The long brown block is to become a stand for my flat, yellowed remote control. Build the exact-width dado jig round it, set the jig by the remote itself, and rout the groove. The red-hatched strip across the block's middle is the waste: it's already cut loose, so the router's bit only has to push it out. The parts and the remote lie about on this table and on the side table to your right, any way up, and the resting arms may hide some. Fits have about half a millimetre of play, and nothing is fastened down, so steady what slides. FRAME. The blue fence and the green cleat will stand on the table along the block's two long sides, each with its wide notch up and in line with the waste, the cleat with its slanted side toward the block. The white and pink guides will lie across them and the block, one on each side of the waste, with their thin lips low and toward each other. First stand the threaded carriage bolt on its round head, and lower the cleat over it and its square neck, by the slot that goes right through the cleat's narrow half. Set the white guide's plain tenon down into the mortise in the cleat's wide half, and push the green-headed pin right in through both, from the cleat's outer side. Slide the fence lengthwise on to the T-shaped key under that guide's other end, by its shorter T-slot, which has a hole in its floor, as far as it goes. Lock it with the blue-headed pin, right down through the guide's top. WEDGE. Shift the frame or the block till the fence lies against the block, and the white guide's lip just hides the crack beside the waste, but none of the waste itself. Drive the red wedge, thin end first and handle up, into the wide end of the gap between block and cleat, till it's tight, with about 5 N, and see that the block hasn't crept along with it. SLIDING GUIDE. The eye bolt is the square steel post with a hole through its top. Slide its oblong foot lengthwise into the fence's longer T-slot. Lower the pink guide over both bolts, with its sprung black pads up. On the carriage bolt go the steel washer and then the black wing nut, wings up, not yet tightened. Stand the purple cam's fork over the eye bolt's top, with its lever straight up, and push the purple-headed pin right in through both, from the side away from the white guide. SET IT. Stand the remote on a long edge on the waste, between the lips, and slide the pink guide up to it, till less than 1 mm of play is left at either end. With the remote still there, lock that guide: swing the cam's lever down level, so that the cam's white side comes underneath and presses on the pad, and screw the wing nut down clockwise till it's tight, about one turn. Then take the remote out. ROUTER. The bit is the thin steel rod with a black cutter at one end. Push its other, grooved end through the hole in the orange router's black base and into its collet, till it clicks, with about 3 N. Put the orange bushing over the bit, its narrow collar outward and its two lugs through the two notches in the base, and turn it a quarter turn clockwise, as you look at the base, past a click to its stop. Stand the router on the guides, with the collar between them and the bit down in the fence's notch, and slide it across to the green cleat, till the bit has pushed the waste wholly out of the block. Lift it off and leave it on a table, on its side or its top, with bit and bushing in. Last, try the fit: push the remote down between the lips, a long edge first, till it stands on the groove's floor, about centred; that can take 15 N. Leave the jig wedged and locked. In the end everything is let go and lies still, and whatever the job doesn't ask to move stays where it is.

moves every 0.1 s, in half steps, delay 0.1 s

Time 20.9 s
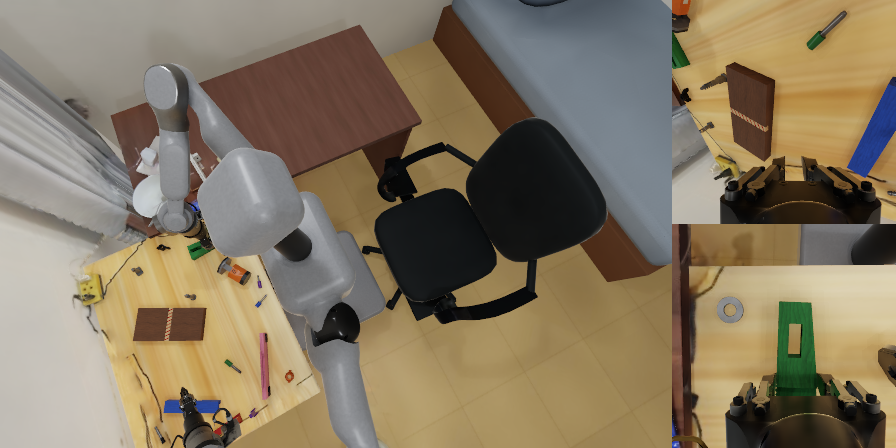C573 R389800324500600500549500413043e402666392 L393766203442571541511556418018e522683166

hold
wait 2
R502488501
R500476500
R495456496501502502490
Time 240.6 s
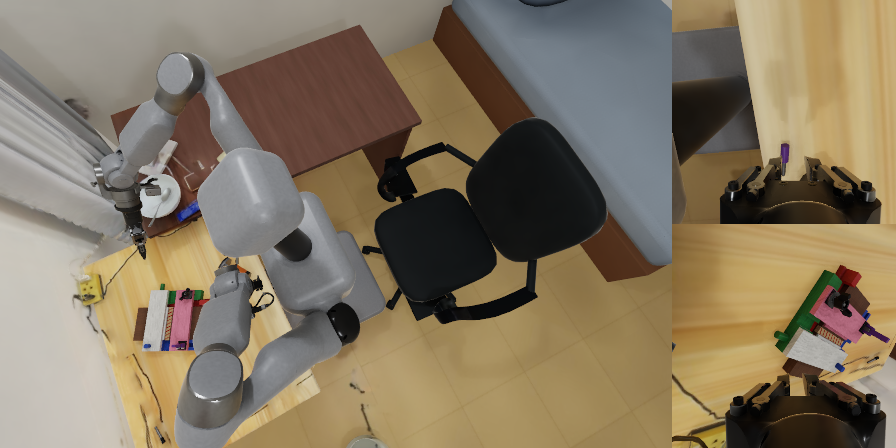C573 R346766301496572431558445440014e411668401 L436791281496599511405500469025e455643217

L504508507e485518487
L495498503e497512482
L496498505
L495498503
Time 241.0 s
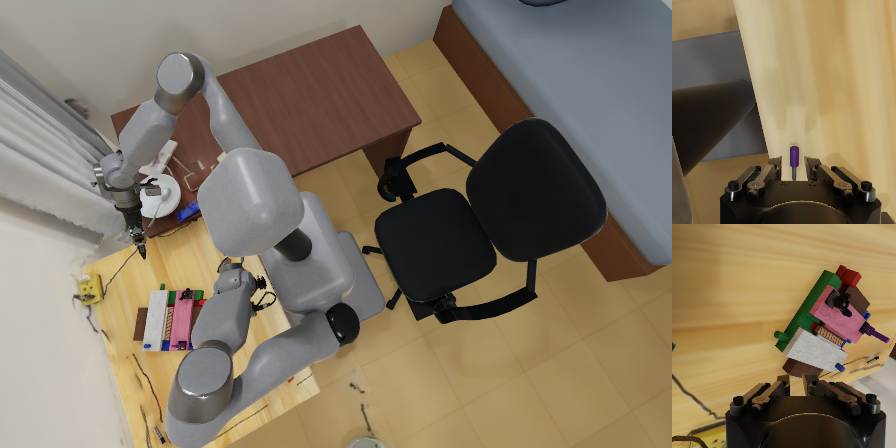C573 R346766301496572431558445440014e411668401 L437792282497599512405501470025e450646217

L495498503
L496498501
hold
hold
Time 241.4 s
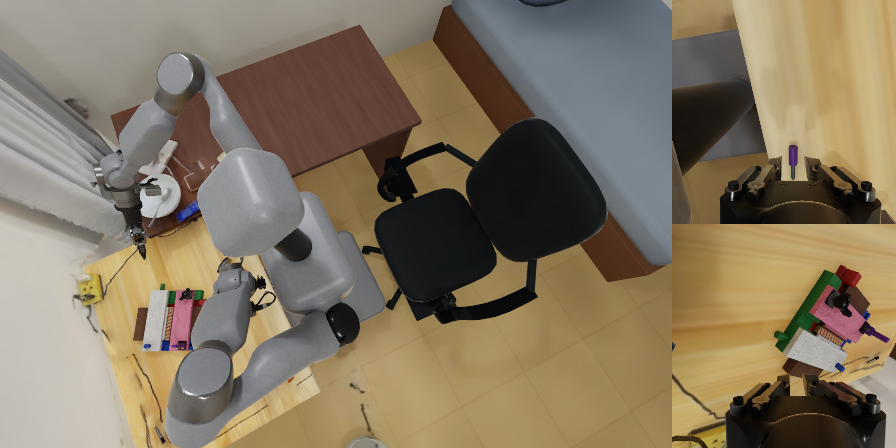C573 R346766301496572431558445440014e411668401 L436792282497599512405501470025e450647217

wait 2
L499520504
L498538506
L503544503e453550489
L501540502e457558476
L504526507
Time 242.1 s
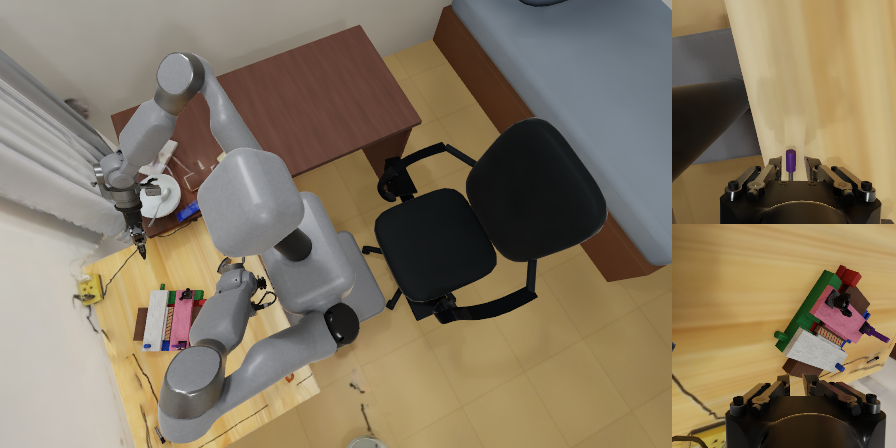C573 R346766301496572431558445440014e411668401 L436798283496599511405500470025e444652217

L503514505
L500506500e491518487
L501504498e496514486
hold
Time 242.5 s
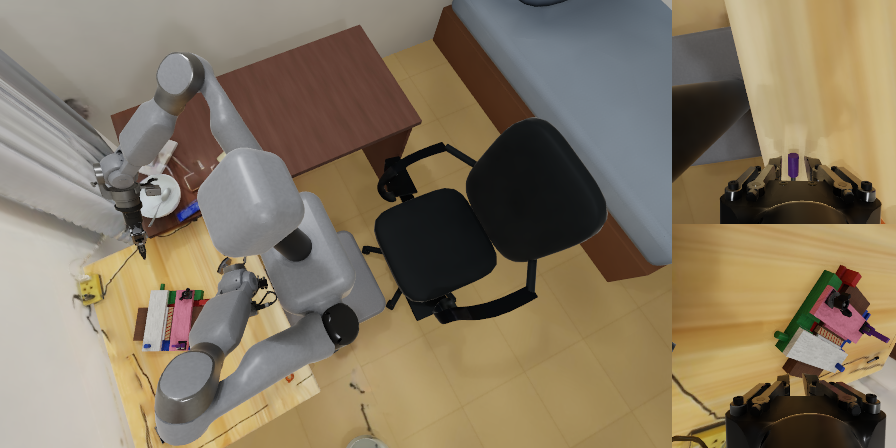C573 R346766301496572431558445440014e411668401 L436801283497599511405501470025e440657215

hold
hold
L499500502499500502475
L499500502499500502475
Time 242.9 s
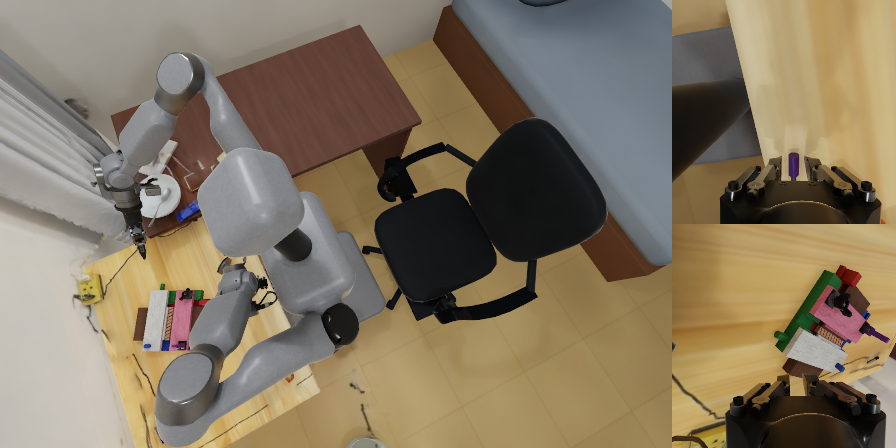C573 R346766301496572431558445440014e411668401 L435801283496599512405500470015e440658214

L504500501500502500485
L504500499500502500489
L504500499500500500489
L502500499500500500489
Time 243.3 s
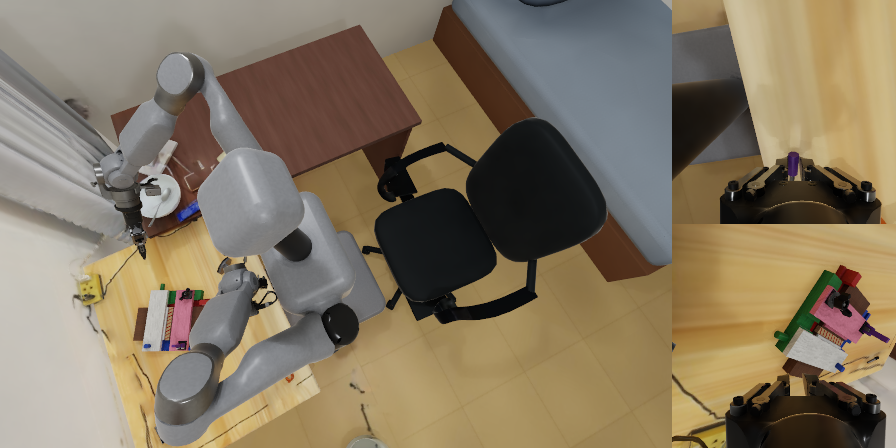C573 R346766301496572431558445440014e411667401 L436801284496599512405499470011e440658214

hold
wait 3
R516512471504502499500 L502486499
R531524440509502498500 L500474500
R554530409516502496500e462440415 L498456493501496502490
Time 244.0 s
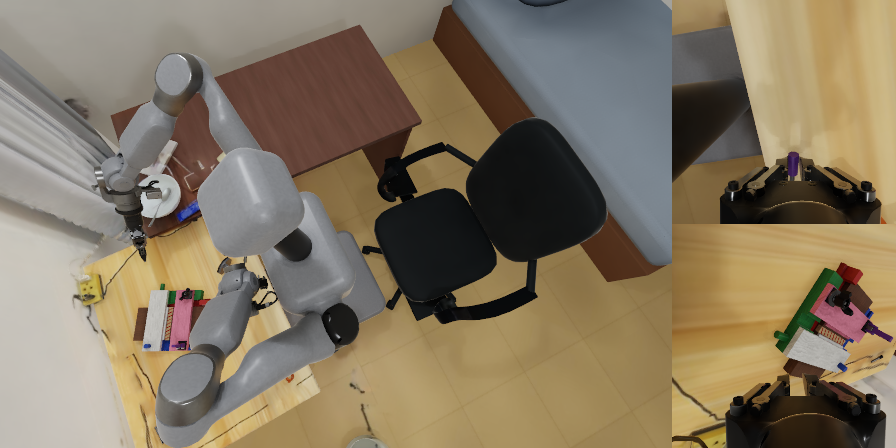C573 R348768295495574433557447437014e408664395 L436799283496599512405500470011e444656212

R561534399522504494500e456426384 L498444485501492502490
R571534395527502493500 L495436451501484502490
R568534397529504493500 L493434421501478504490
R564536395531506494500 L491440400501472504490e642444446
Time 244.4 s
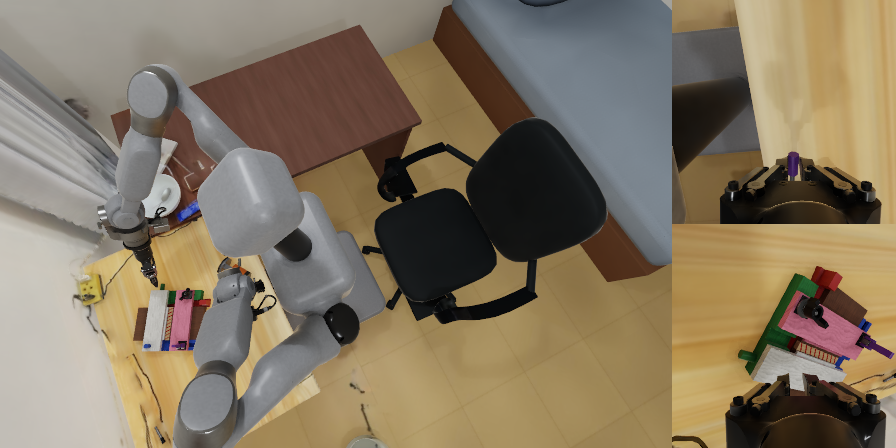C573 R358773277495584446551455427014e401653374 L435788277494599512407499462011e456649205

R562538397531506494500 L492446396501472502490e648448462
R551552413527504493500 L482450385501468504490
R539560426522504494500 L480454386501466504490
R520554460515504498500 L475460389503462503490e618486487
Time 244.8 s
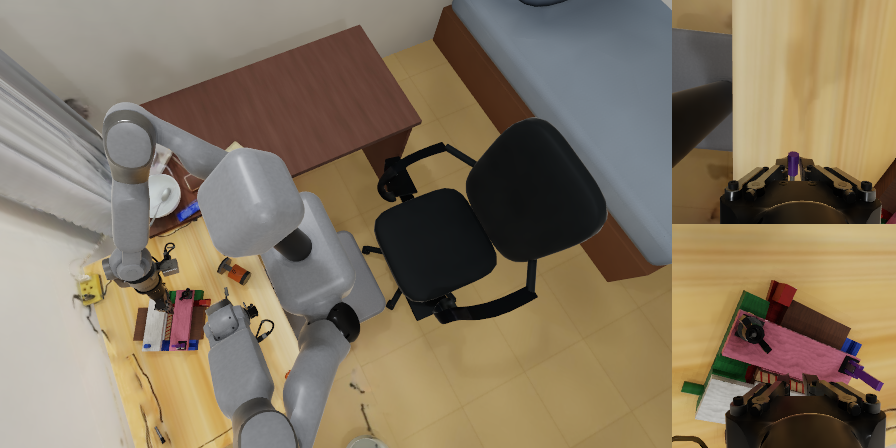C573 R371783257498593464545469416014e396647344 L433777255490599512417498444011e484643194

R505540481506500500500e472530474 L467464389503460505490e598476513
R497520497e475528508 L448472382500450506490
R499506498 L439480390503444505490
R497498497 L421504418502440507490e466470540
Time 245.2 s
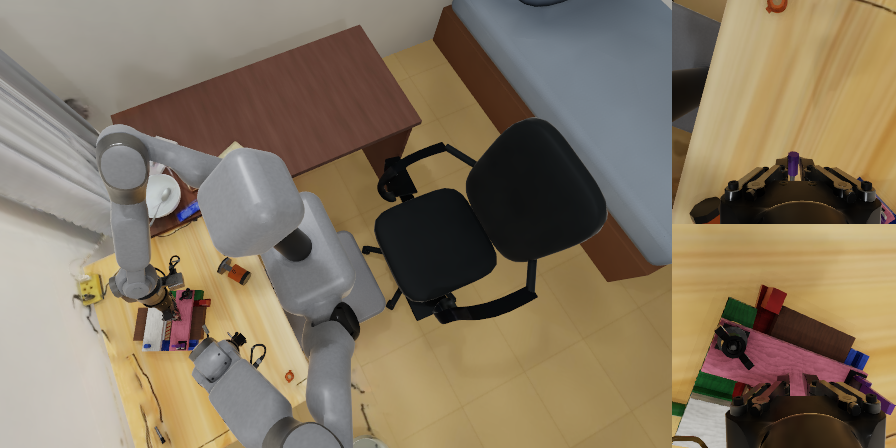C573 R373790254499595469544473415014e392651335 L424771231483598510443498418011e498640194

L407524445504436507490e415458566
L409548477501444502490
Re489512516 L407562507501448502490
Re489514518 L414570534501460502490
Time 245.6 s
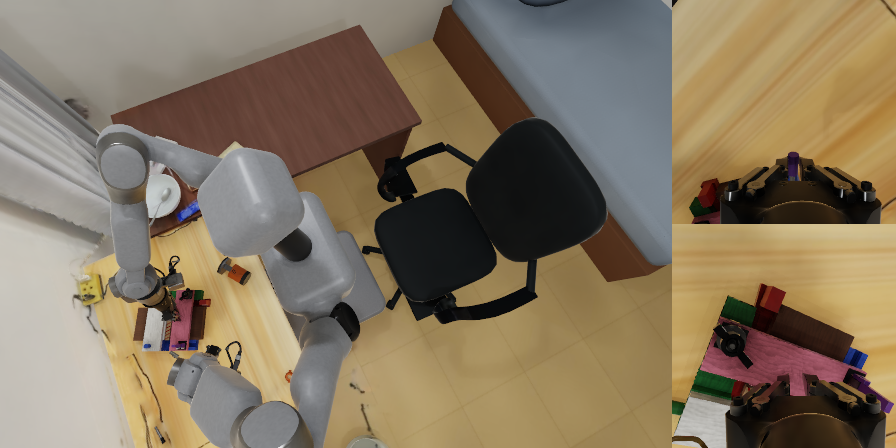C573 R372790254499595469544473415014e392652336 L407777226475597505479499402011e485637202

L420572542499466502490
L441556531500478500490
L459540520502488501490e445550472
L478518506500492500490e479538463
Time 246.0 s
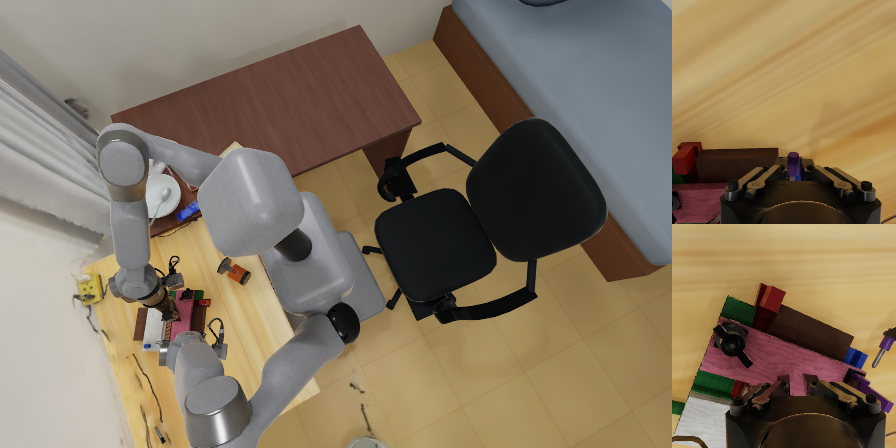C573 R372790254499595469544473415014e390653338 L393789232474596499501499400011e462643208

L493508509
L496500505
hold
hold
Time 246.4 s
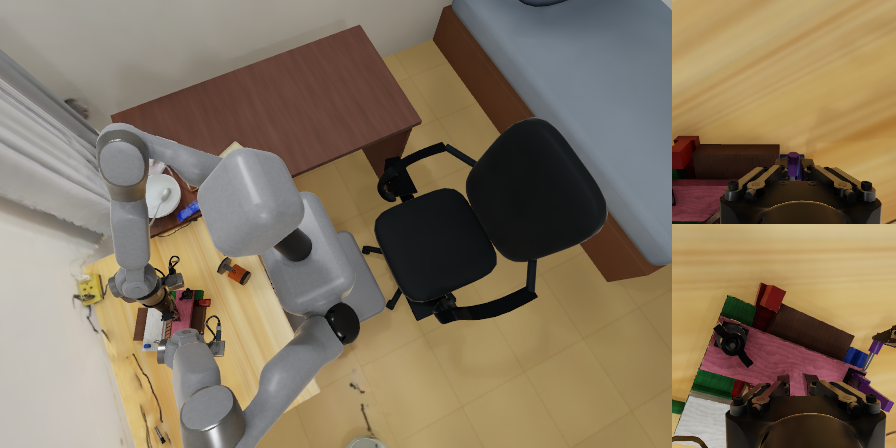C573 R372790254498595469544473414014e390653338 L391791233474597499503500400011e460647204

hold
R500504500
R500512500
R500516500
R500514500
R500512500
R503510503
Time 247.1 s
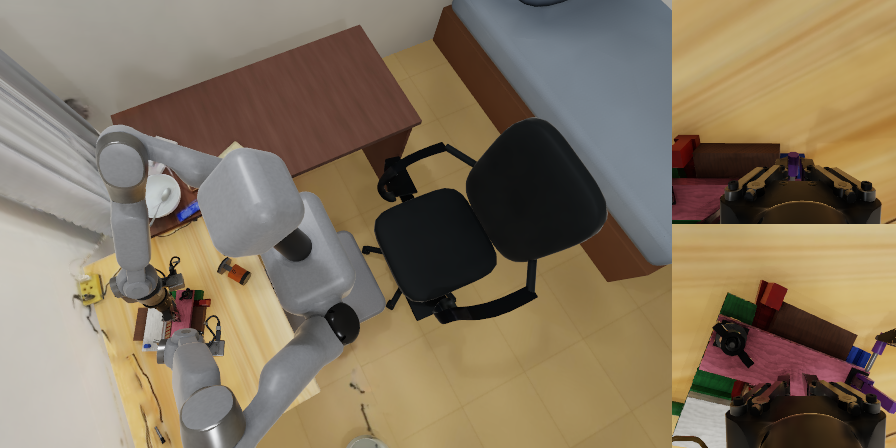C573 R372791253498595469544473415013e389654337 L391791233474597499503500400011e460647204

R503510505
R503508505
R503506505
R503506505
R503504505
R503504505
R503504505e493508502
R503504505e493508502
R503506505
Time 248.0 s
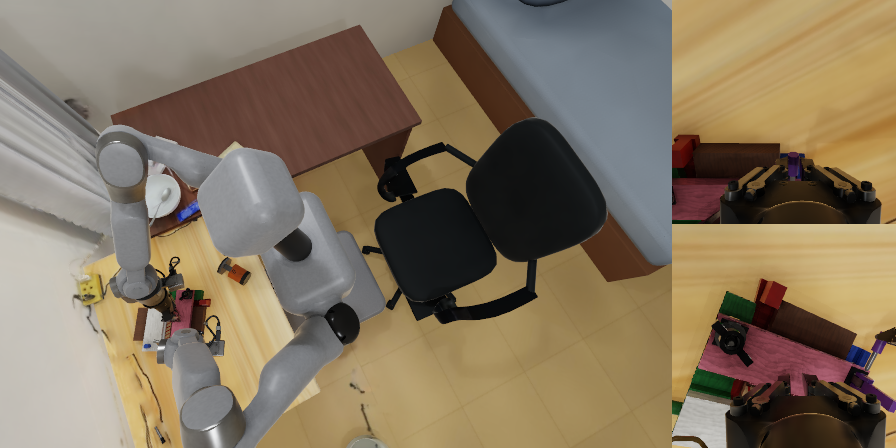C573 R371791253498595468544473415013e389655338 L391791233474597499503500400011e460647204

R503506505
R505506505
R505506505
R503508505 L496500499501500502490
R503508505 L492500500
R503506505 L496500501
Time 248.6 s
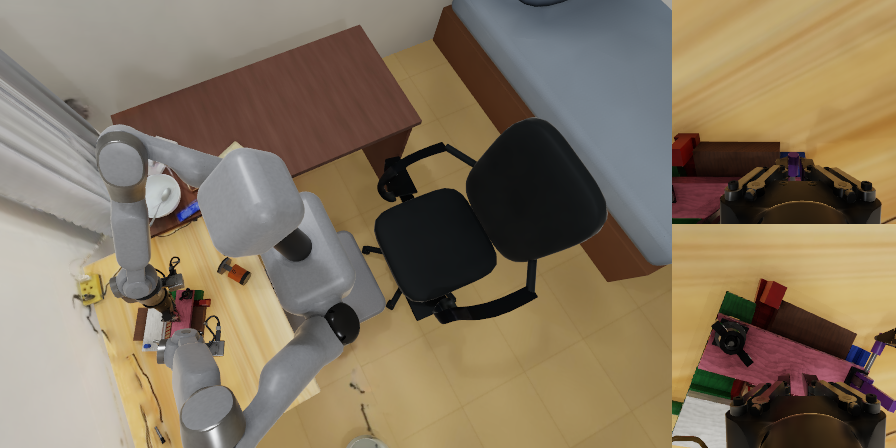C573 R371791253498595468544473415013e389655338 L390791233473596499503500400011e460648203

R505506505 L494500498e505522468
R505506505 L494500500e506526462
R503506505 L493500504
R503506505 L493500502
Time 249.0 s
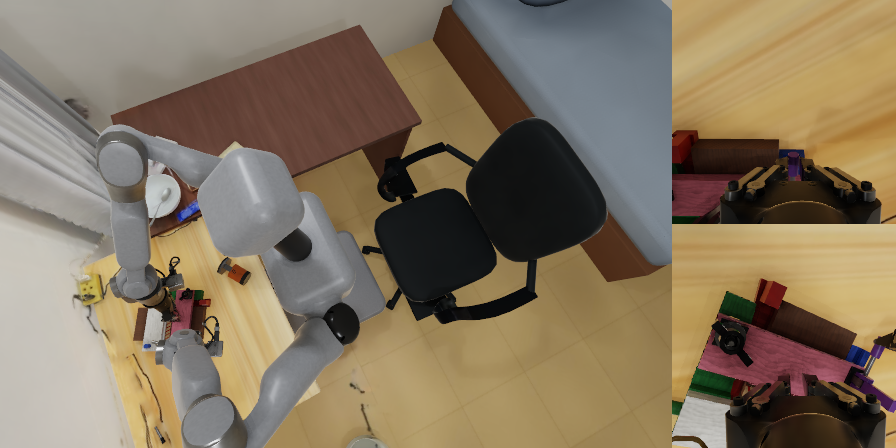C573 R371791253498595468544473415013e389655338 L389791233473596499503500400011e460650199

R505504505 L492500498
R503504505 L492500500e500514484
R503506505 L496500501e502512484
R503506505
